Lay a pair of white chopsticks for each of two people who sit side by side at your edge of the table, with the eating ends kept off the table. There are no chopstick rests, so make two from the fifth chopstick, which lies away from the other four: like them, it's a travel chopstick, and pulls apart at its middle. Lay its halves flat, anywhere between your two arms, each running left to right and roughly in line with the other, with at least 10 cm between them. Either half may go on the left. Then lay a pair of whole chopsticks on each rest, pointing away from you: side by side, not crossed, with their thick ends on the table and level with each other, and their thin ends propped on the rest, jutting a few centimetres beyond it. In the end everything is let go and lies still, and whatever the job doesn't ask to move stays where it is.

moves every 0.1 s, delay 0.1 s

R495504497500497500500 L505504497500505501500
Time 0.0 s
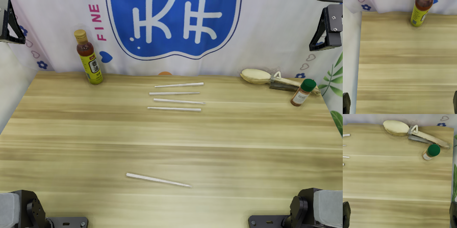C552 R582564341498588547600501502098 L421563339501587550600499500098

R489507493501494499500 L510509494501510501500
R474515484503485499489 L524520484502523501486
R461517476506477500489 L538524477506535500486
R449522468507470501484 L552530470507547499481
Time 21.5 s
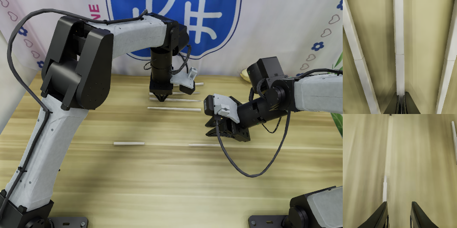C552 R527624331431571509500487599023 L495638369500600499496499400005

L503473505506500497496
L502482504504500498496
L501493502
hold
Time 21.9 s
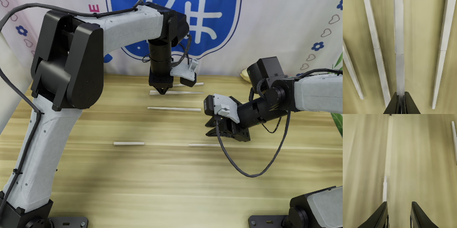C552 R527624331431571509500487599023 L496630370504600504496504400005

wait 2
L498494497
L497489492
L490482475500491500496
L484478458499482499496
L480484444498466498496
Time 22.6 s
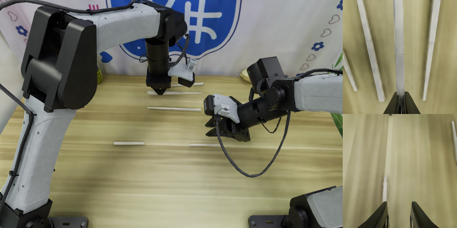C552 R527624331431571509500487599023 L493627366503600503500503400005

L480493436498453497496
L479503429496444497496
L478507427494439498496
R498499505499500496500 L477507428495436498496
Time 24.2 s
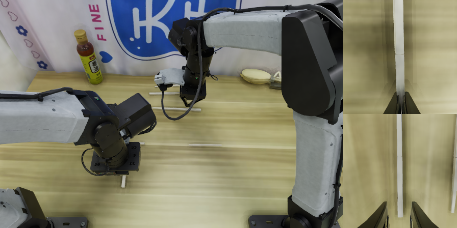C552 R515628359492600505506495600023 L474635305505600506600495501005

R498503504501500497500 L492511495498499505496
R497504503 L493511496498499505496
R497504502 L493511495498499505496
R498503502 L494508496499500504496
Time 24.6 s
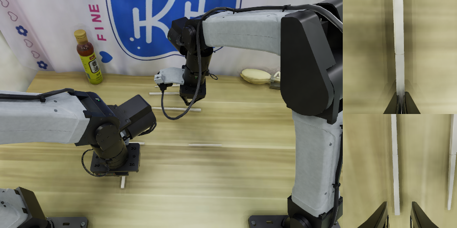C552 R515628360494600506506494600023 L473636305503600505600497502005

R499502501 L496504498
L498502500
hold
hold
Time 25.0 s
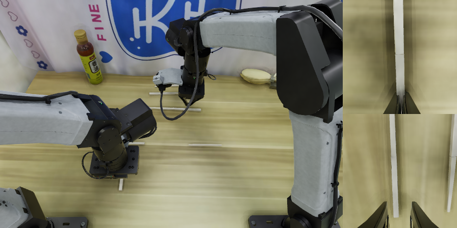C552 R515629360495600506506494600023 L472638304501600505600499502005

hold
hold
hold
R503506500498500498500 L500500499499500501520
R506512501496500497500 L500500499499500501520
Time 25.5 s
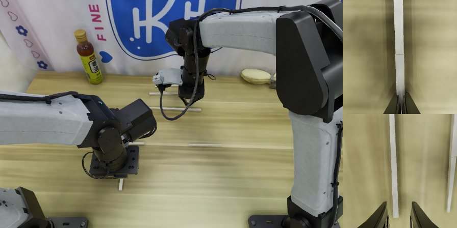C552 R515629360496600506506494600023 L472638304501600505600499502008

R506519500495500497500 L500500500500500500514
R506521499495499497500
R506518498495499497500 L504493502502500497500
R506516498496500498500 L506487504505500494500
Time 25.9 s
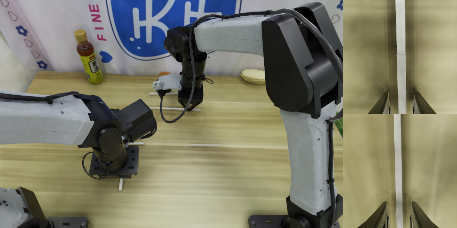C552 R516635359500600500506500600023 L471638304500600505600500502024

R505511500 L509477507508500490500
R505508500498500499500 L512469510511500487500
R505506500 L512467510512500486500
R504506500 L510468509512500487500
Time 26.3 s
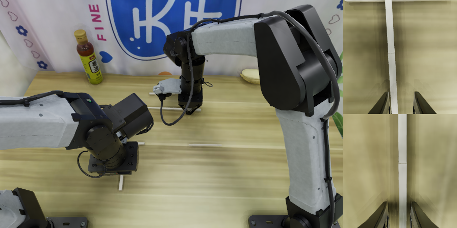C552 R516638359501600498506502600023 L474632306509599512600491501024

R504506500 L506477506508500491500
R505506500 L503487503504499495500
R505506501 L501494502
R505506500 L501495502
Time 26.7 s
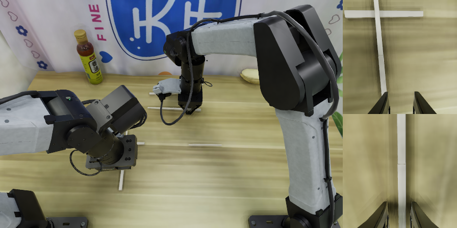C552 R516638359501600498506502600023 L476627307517597519599483500024

R503506499 L501495502
R503505499 L501495502
R504505498 L501495501
R503505499 L501496501
R503505498 L501497501
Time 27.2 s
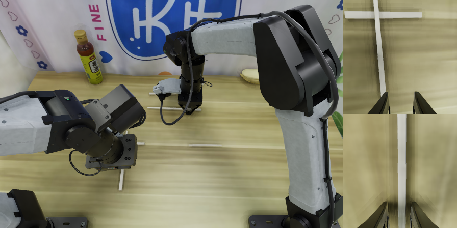C552 R516638359501600498505502600023 L476626307518596520598482500024

R503505498
R503505498
R503505498
R503505498
R503505498
R503505498
R503505498499500499476
R503505498499500499476
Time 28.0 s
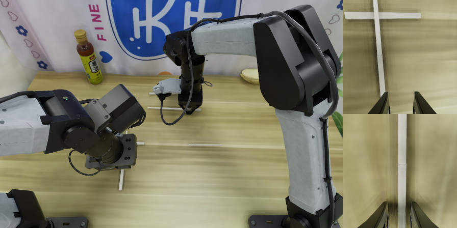C552 R516638359501600498505502600015 L476626307518596520598481501024

R503505496498500499494
R503505496
R502505496
R502505497
R501500498500500500496
R501495499501500501496
R500487500503500502496
R499480502504500503496
R498475503506500504496
R497469504507500505496
R498469504507500505496
R498469504507500505496
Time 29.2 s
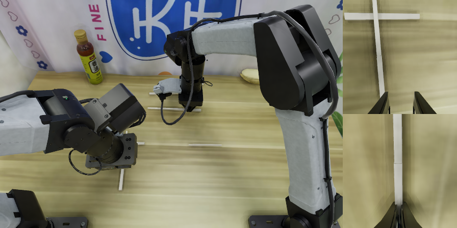C552 R516638359501600498505502600005 L476626307518596520598481500024

R498471503507500505496
R498473503506500504496
R497474503506500504496
R497474504506500504496
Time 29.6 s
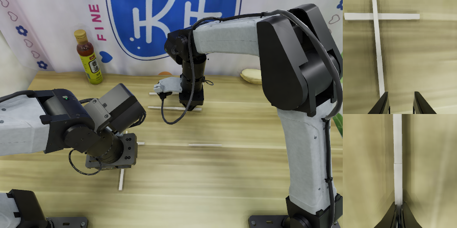C552 R517636359501600499505501600005 L476626307518596520598481500024

R497476504506500504496
R498482502504500503496
R499491501
hold
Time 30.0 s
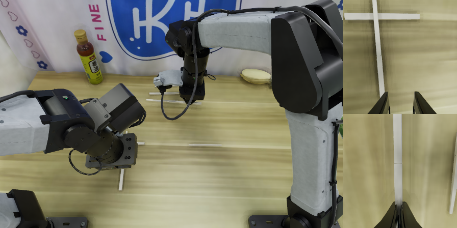C552 R516630360497600504505496600005 L476626307518596520598481500024

R500502499
R500502499
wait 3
R501495495
R502489491
R507482473499513501496
R510476457499525502496
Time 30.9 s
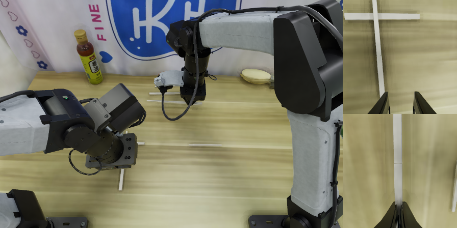C552 R517629358498600503505497600005 L476626307518596520598481500024

R513481443499543503496 L501499506501504501500
R510490435498555504496 L501498513502508503500
R511499432497563504496 L503496530502520507500
R512502433497568503496 L503497544502530511500
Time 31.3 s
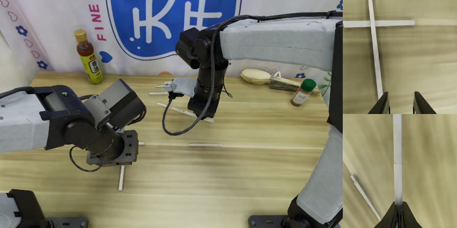C552 R524624339498600502542499591005 L477624310519596522598481497024

R512502434498570502496 L506497556502542513500
R512501436500572502496 L508497560502550514500
R511510443501568500496 L512500563502555514500
R511519449501564499496 L514502564501557514500
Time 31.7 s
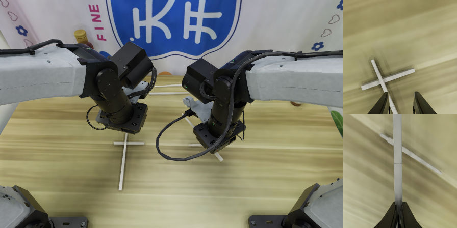C552 R529625315498600501587501549005 L478621331512597520594496465024

R508529469501547498496 L518507563501557513500
R506532486502532498496 L520510563501556513500
R503525498502519498496 L523515562501554513500
R504520499501511496496 L525519562502553513500
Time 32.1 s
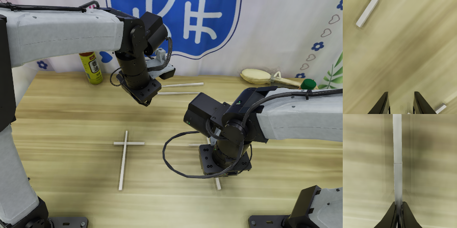C552 R531633304497600502600502508005 L485620353508598516564508423024

R503513500501506496496 L524523556503548511500
R503508501502503496496 L521525551504543511500
R502505501502502497496 L514522536502533509500
R501504502502501497496 L508520524501525508500
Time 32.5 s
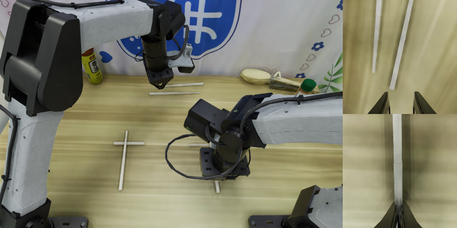C552 R532637304498600501600502502005 L495624373507598519523517404024

R501504502502501497496 L502517512499515505500
R501504502502501497496 L499515505498509504500
R502503501501501497496 L497515501497505503500
R502502501 L497515501497503502500
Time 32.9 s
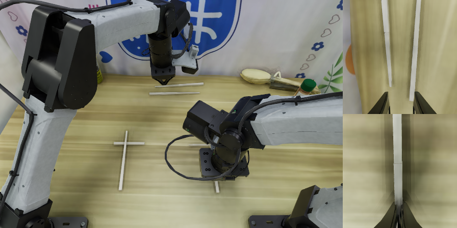C552 R532637304499600502600501502005 L497624377506598520508519402024

L497516500497502502500
L497517500497502502500
L496515499497501502500
L497509500
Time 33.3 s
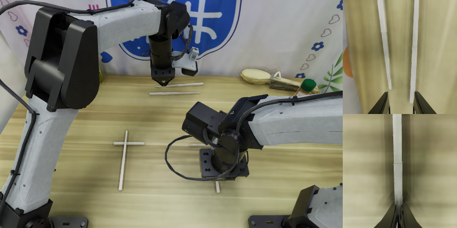C552 R532638304501600503600499501005 L496627377504598518506518402024

L499504500
hold
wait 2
R499499500500500500520 L499508499
R499499500500500500520 L498514498499499502500
